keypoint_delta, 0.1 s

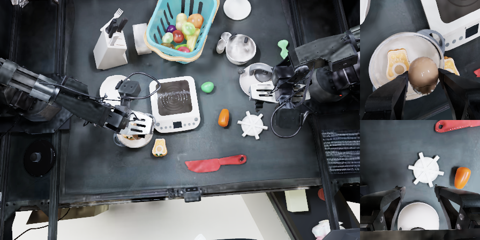R 253 723 193, -2 97 -25, -100 -1 3, 50. L -132 755 139, 22 98 5, 96 -20 -21, 39. Camera 828, -1 98 22, 100 1 0

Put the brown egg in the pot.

R500500500496500500505500499 L500509504489503504513498496
